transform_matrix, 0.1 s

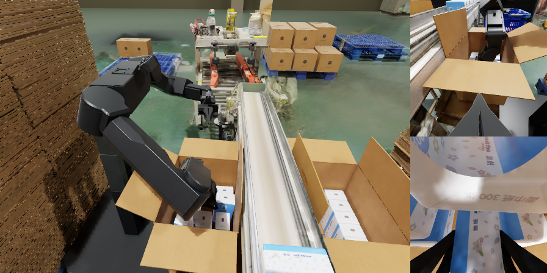R 357 -129 144, 52 4 -85, -6 100 1, 55. L 296 171 360, 13 -96 -26, -99 -13 0, 0. Camera 386 -788 933, -9 82 -56, 99 11 0
right matrix: -0.849 -0.058 0.524 0.357 -0.044 0.998 0.039 -0.129 -0.526 0.010 -0.851 0.144; gripper: 0.055
left matrix: 0.032 -0.991 0.127 0.296 -0.254 -0.131 -0.958 0.171 0.967 -0.002 -0.256 0.360; gripper: 0.000

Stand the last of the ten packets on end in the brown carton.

right matrix: -0.846 -0.053 0.531 0.359 -0.042 0.999 0.031 -0.131 -0.532 0.004 -0.847 0.143; gripper: 0.016
left matrix: 0.032 -0.991 0.126 0.296 -0.253 -0.130 -0.959 0.171 0.967 -0.002 -0.255 0.361
